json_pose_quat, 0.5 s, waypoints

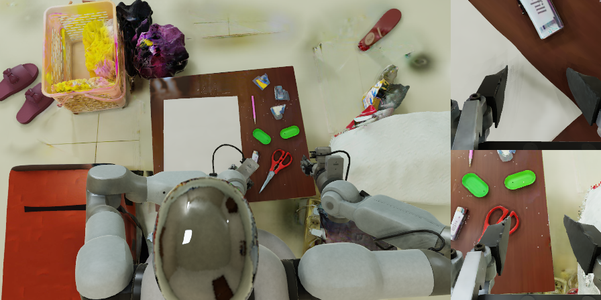R 380 -310 188, 64 3 -77, 2 -100 -3, 49. L 369 -88 16, 35 -16 -92, -70 -70 -14, 55. Camera 11 -30 1397, 31 0 -95, -3 -100 -1
{"right": {"position": [0.380, -0.310, 0.188], "rotation": [0.016, -0.941, -0.004, -0.338], "gripper": 0.049}, "left": {"position": [0.369, -0.088, 0.016], "rotation": [0.005, 0.902, -0.384, 0.197], "gripper": 0.055}}

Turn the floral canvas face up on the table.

{"right": {"position": [0.380, -0.310, 0.187]}, "left": {"position": [0.360, -0.054, 0.009], "rotation": [0.002, 0.890, -0.419, 0.178], "gripper": 0.056}}
